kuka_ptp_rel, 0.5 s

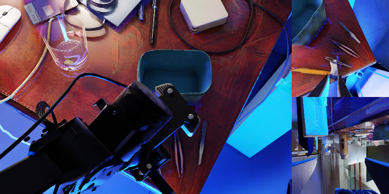R joints -2 3 0 -10 -3 2, 239 -301 101, 96 1 -27, 0 100 4, 88. L joints -47 106 82 -38 2 6, 304 -33 103, 28 -37 -89, -80 -60 0, 12. Camera 159 -5 689, 36 -3 -93, 1 -100 4

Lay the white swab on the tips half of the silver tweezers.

L: PTP_REL {A1 3.88, A2 5.21, A3 -3.78, A4 7.19, A5 6.99, A6 13.69}
L: GRIP(7.7)
